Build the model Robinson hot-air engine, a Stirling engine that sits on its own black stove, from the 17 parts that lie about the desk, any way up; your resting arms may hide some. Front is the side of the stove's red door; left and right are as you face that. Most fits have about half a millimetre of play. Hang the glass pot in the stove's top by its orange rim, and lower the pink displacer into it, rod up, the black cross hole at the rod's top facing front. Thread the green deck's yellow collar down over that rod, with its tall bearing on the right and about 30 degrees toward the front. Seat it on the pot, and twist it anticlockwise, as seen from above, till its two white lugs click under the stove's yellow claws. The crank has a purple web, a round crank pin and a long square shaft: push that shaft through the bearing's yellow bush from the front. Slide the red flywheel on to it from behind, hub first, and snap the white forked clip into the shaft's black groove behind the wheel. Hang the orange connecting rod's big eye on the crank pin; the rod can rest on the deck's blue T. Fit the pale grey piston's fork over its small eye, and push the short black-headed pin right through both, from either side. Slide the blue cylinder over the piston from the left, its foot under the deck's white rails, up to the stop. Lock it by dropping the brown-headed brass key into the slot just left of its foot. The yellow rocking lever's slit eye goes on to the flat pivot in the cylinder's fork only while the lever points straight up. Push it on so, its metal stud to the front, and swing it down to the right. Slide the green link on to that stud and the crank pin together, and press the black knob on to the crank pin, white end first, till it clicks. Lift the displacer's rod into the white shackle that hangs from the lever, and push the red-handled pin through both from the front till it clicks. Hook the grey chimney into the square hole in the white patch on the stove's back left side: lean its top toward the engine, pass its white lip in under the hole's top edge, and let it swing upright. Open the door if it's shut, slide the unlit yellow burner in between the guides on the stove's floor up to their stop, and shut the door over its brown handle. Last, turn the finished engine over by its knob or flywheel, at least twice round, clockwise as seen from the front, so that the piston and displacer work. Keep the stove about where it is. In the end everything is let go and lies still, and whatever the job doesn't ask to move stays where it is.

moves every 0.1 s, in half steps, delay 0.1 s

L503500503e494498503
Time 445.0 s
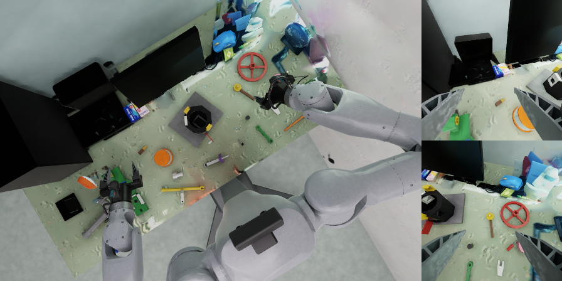C588 R548739304457582536568503573082e640655246 L422738234478557579597501526083e449676111

L512504514499502496500e482494513
L526510528498506490500e462488527
L537516539496508487500e447482540
L546522545491508483500e434476556
L556528546487508482500e428470572
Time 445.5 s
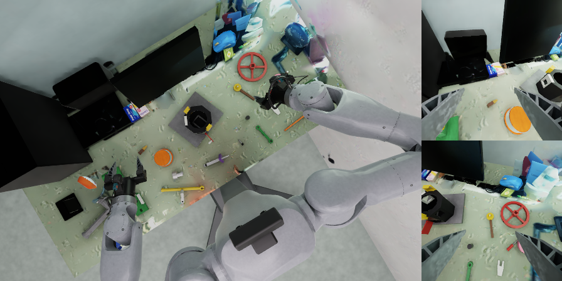C588 R548739304457582536568503573082e640655246 L429742241487562577597491523083e440673119

L561536540483508483500e426464585
L566544533479508485500e429460599
L564552520472508486500e437456608
L564560506466506489500e447456615
L552558495465504496500e459452622
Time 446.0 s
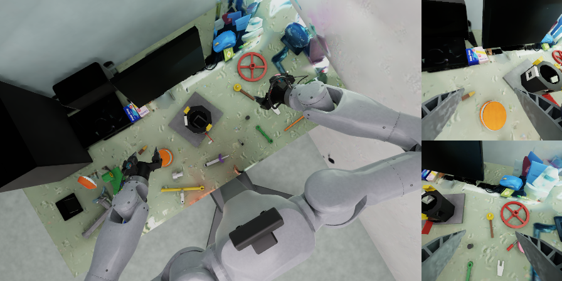C588 R548739304457582536568503573082e640655246 L445754247500579562595481523083e425663142

L542554485463504501500e472452621
L531550474462502505500e485456616
L521542470466502509500e495460606
L514534469470502510500e503464592
L504526470475502509500e507472576
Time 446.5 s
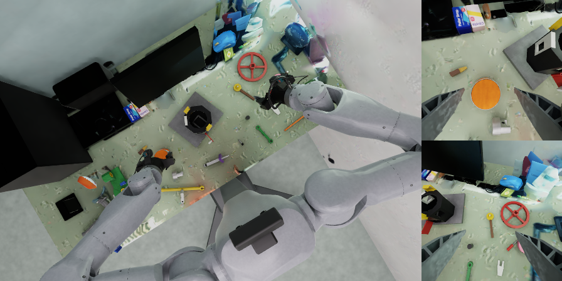C588 R548739304457582536568503573082e640655246 L452765241498593536596491528083e420654167

L500518477482500507500e509478556
L496510487490500507500e506488534
L497504497e503496514
hold
hold
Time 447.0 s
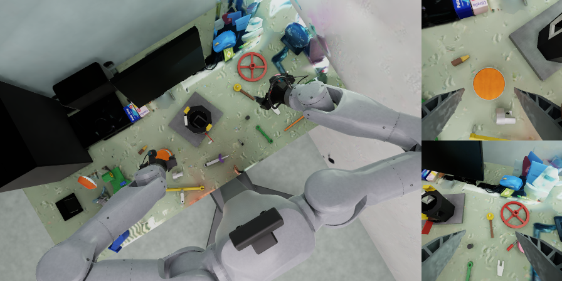C588 R548739304457582536568503573082e640655246 L453768237494596526596499528083e421651180

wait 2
L493530504e503512525
L489584517499500501500e508540569
L492600514e513554579
L501558504e508534544
L504518499
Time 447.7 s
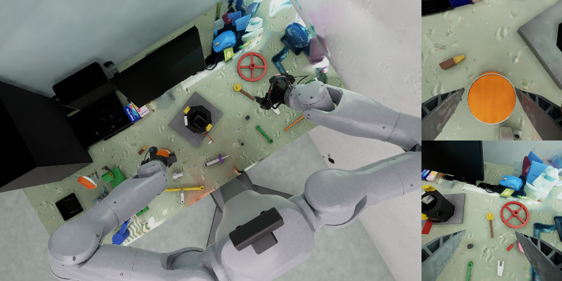C588 R548739304457582536568503573082e640655246 L451783239493597525596500528083e422656188

hold
hold
hold
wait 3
L500498500500500500460
L500500500500500500460
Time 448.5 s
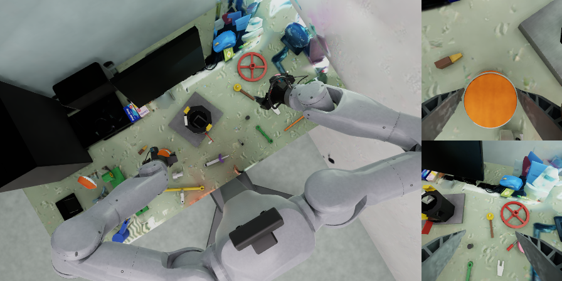C588 R548739304457582536568503573082e640655246 L451783240493597525596500528070e423657189

L500500500500500500460
L500500500500500500460
L499500501500500500460
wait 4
L500480500e500486492
L500448500e498462476
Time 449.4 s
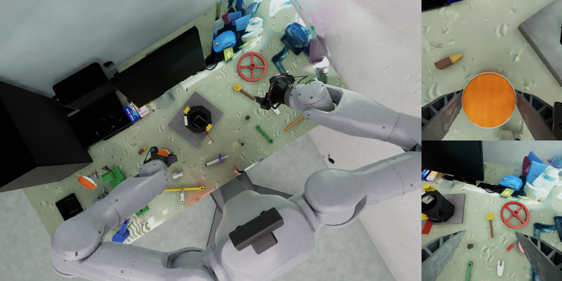C588 R548739304457582536568503573082e640655246 L451782240493597525596500528070e423657189

L500438500e498456470
L499464501e498474482
L499488499
hold
hold
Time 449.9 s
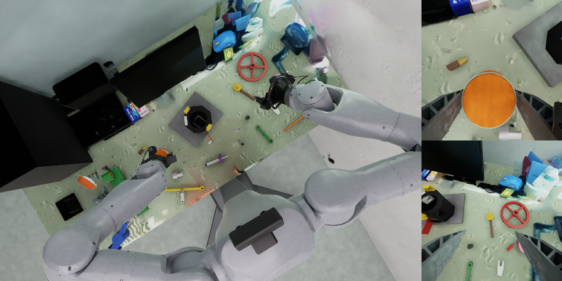C588 R548739304457582536568503573082e640655246 L451774240493597525596500528070e422651185

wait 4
L494498503501498499490e499498496
L479492507506496500490e497494483
L455484512513490498490e495488465
L432474518520486497490e494482446
L415466521524482495490e493482429
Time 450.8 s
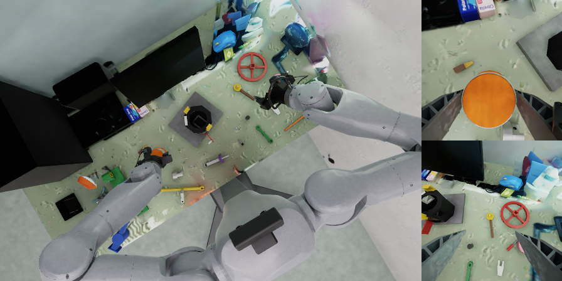C588 R548739304457582536568503573082e640655246 L446772241494595531595496532070e422650180

L410456521530480492490e496486415
L410448518538480490490e500494400
L417444517542482488490e505506391
L431442514546484484490e510524390
L452440515551488479490e515540392
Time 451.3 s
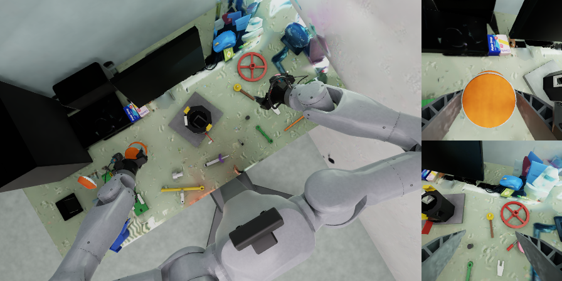C588 R548739304457582536568503573082e640655246 L425758246498579562587471540070e422651155

L478442517553492477490e520560399
L509442525558498475490e524580412
L542440535560506472490e526596430
L573436543563514472490e526608453
L601428551565522474490e525614477
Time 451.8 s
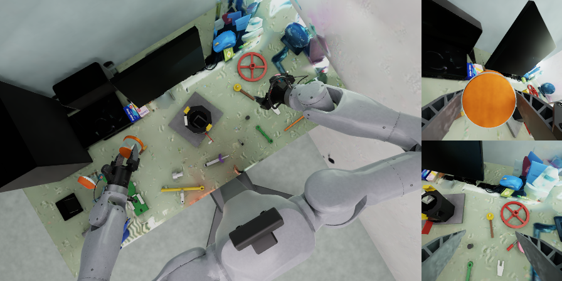C588 R548739304457582536568503573082e640655246 L433743253516536592577437511070e428670136

L625422549562530474490e525614500
L641416545562534476490e523610522
L649410536562538479490e519602541
L654410522558542481490e518592556
L647412509554542485490e517578563
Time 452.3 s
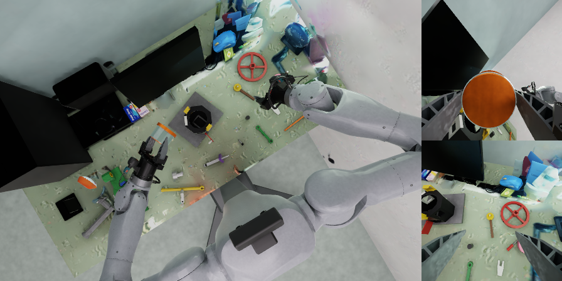C588 R548739304457582536568503573082e640655246 L470721262549479584556433451070e433695140

L634420497548540491490e514562566
L616434487541536492490e511548563
L593448482534532494490e508536555
L568464485525524497490e506524542
L537478491514512500490e503512525
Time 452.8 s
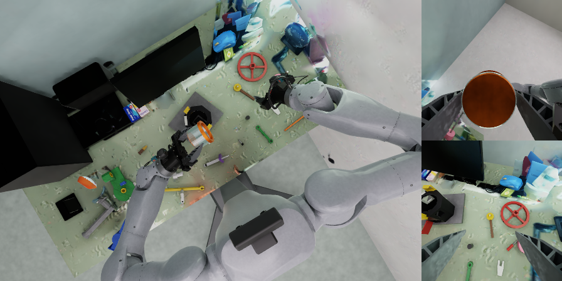C588 R548739304457582536568503573082e640655246 L498706258569451554531453417070e436707153

L514492497506504500490e500504508
L504498499
hold
hold
hold
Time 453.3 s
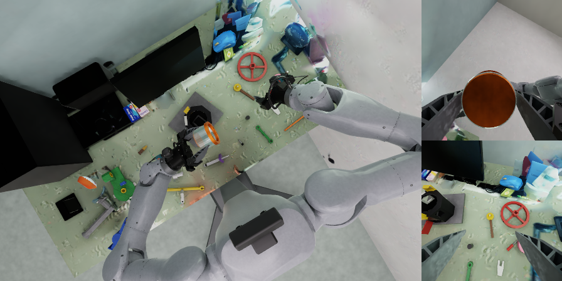C588 R548739304457582536568503573082e640655246 L500705258570450551529455416070e436709155

R497498497499500501500e500498500
R490496490494498506500e499494501
R480492478489494509500e499488501
R474488469485492513500e496482501
R467480459480490517500e494476503
R460472453475486520500e492472506
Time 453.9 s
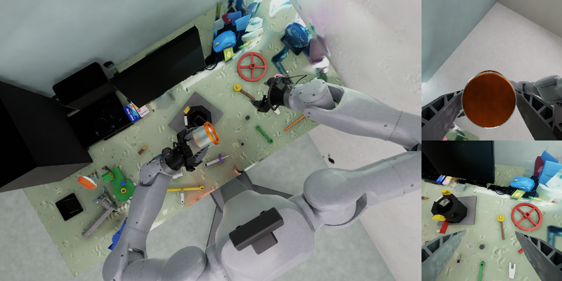C588 R541736297445580524562519576082e639652247 L500705258569449551529455416070e436709155

R453464446473484522500e489470511
R448456441472482523500e485468516
R442446433471480527500e482468519
R440440430469478529500e479470522
R441434426469476529500e476472527
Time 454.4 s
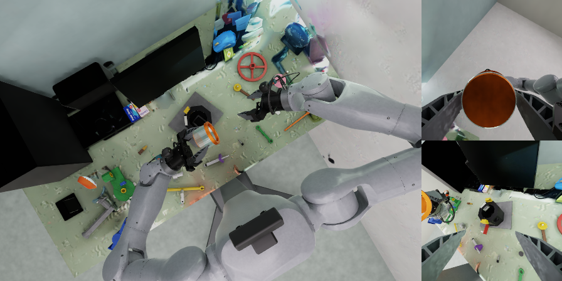C588 R525720280425565493538553576082e635645250 L500705258569449551529455416070e436709155

R444430429471476527500e475476529
R449428431471476527500e474480530
R457430436472478526500e475484529
R465438444476480522500e476488527
R471446455479484519500e481492523
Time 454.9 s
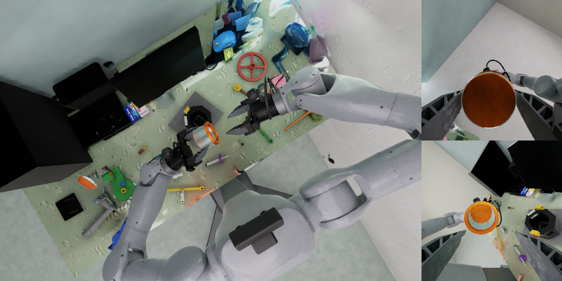C588 R512700263416538462506576564082e630640256 L500705258569449551529455416070e436709155

R481460468483488514500e485496519
R490478482492494509500e490498510
R497494494e496498504
hold
hold
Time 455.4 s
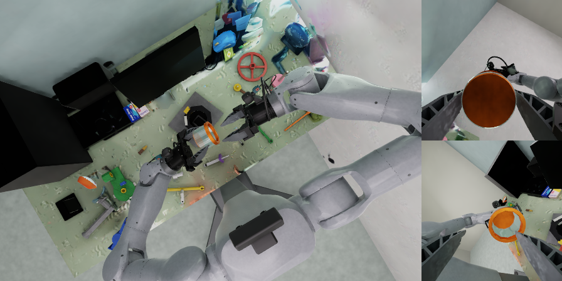C588 R510695259415529456497581559082e627639259 L500705258569449551529455416070e436709155

hold
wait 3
R500500500500498500460
R500500500500498500460
R500502503499500499460
R500502503499502499475
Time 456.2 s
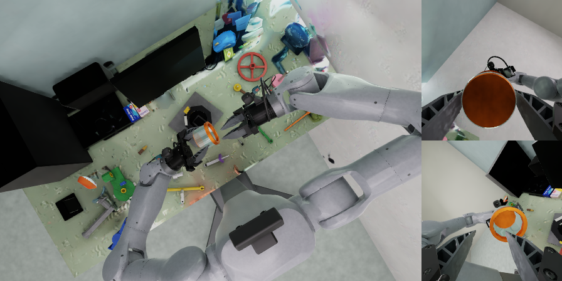C588 R510694258416529455497581558036e627639259 L500705258569449551529455416070e436709155

R500500503500502500487
hold
hold
hold
hold
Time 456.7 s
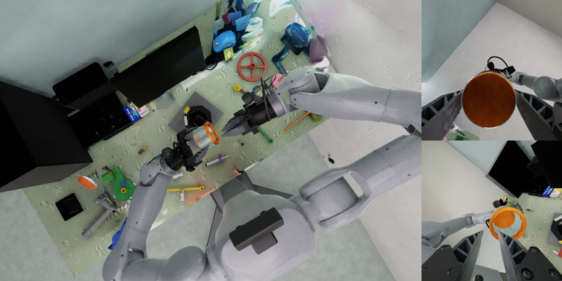C588 R510694258415529455497581558024e626639260 L500705258569449551529455416070e436709155

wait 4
R490504496e492496509
R470512485501498499500e473490524
R456520471e458488537
R464520468e462492533
R486514478496496496500e480496517
R498506493
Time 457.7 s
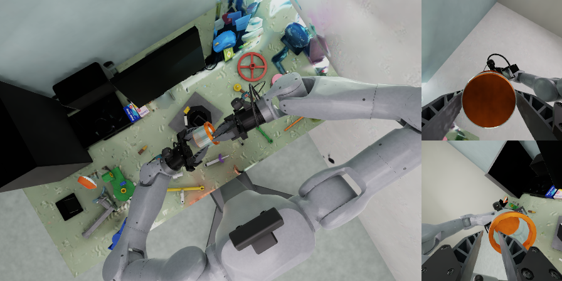C588 R502697254416530454497581559024e621638265 L500705258569449551529455416070e436709155

hold
hold
hold
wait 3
R500500500500500500476
R500500500500500500476
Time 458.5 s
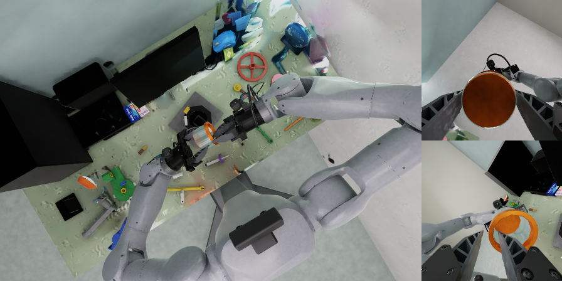C588 R502697254417530454497581558011e620638265 L500705258569449551529455416070e436709155

R500500500500500500490
R500500500500500500494
R500500500500500500494
R500500500500500500494
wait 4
L500500500500500500514
L500500500500500500512
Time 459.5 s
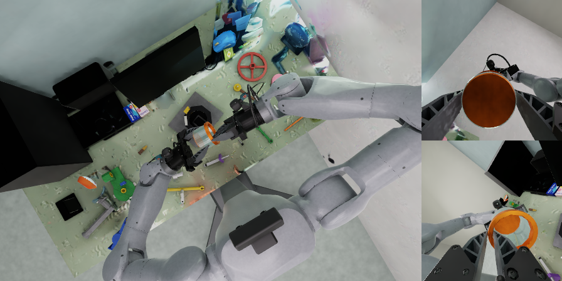C588 R502697254417530454497581558008e620638265 L500705258569449551529455416070e436709155

L500500500500500500510
hold
hold
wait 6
L477516486e501498487
L437546456e505496466
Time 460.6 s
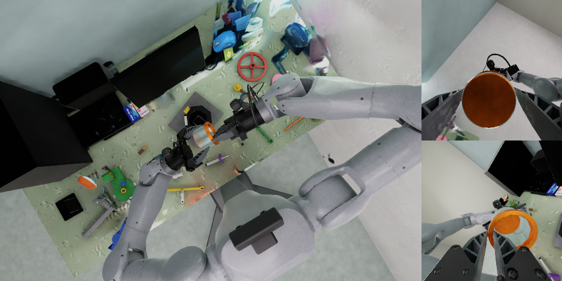C588 R502697254417530454497581558008e620637265 L499705257570448550528456415081e436708154

L424558449e506494459
L456538474496498501500e504494476
L489512495
hold
hold
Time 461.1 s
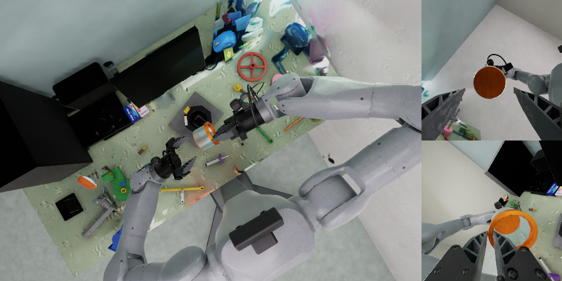C588 R502697254417530454497581558008e620637265 L489712250570449551529455415081e436706149

hold
L497504497497500506500e494490494
L490512493495502520500e480472489
L476522485494504541500e466444484
L457532478491502558500e456418477
L437538473490500571500e456396468
L416542466487500579500e464382462
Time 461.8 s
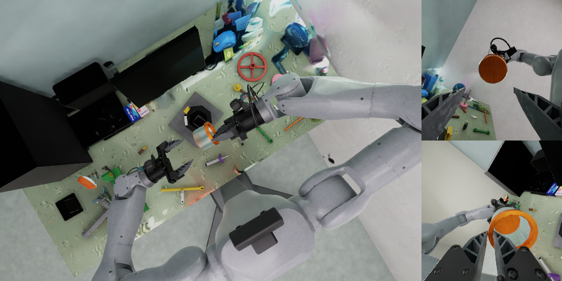C588 R502697254417530454497581558008e620637265 L483719247583478552541462417081e431695146

L393540463486498584500e477374458
L379530461486494584500e491374455
L376518458487490577500e505384455
L386506459490490565500e515402459
L406496467494492550500e518428467
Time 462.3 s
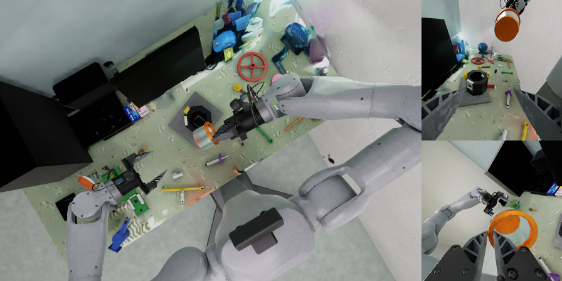C588 R502697254417530454497581558008e620637265 L453729236569548554564492424081e427666135

L443494478496496530500e512454481
L480500489497498511500e507482493
L497500497
hold
hold
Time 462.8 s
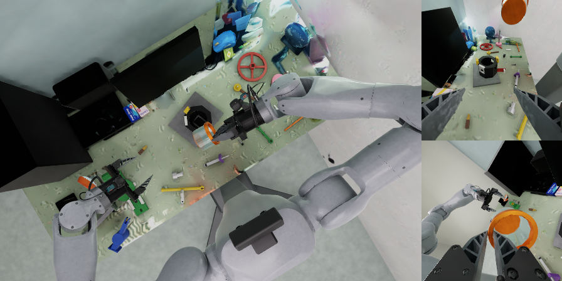C588 R502697254417530454497581558008e619637266 L446728233561557555567500425081e429658132

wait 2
R500506503503500497494e496496501
R502520510510496487494e482480505
R505540521519490474494e459458511
R505554532528486463494e435438512
R508560541535482453494e415426510
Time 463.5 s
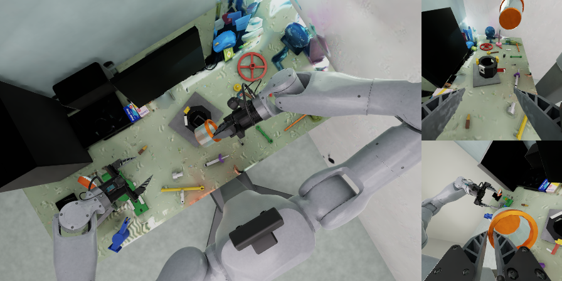C588 R503704258426549454507574567008e611630267 L446728233561557555567500425081e429658132

R505556547542478448494e397424506
R501550548544476448494e384426499
R495540545545474451494e377434492
R491532541542474454494e378446485
R484524534539476460494e385460481
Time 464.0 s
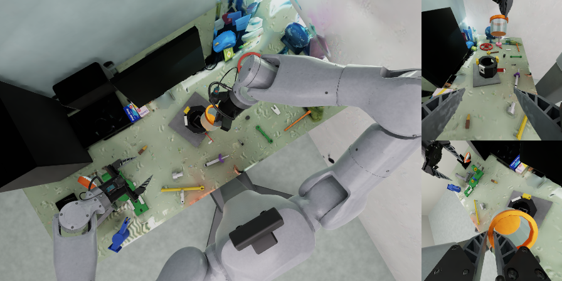C588 R504716270465588469516539591008e587615266 L446728233561557554567500425081e429658132

R479516524535478467494e401472479
R482510513527482476494e422482480
R486506506515488484494e452490487
R494504503507494493494e477498495
hold
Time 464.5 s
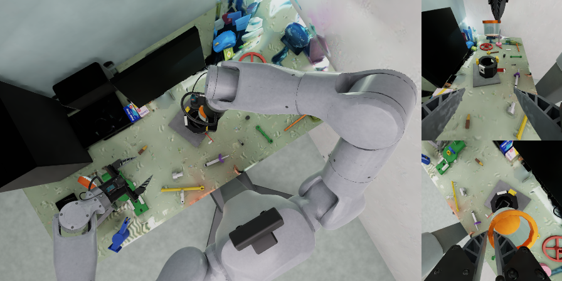C588 R500718273485597483509518598008e569610263 L446728233561557554567500425081e429658132

hold
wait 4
R496518504503498497494e483506506
R485566507511490489494e437524514
R467618499521480481494e389548520
R457646475522470480494e364572516
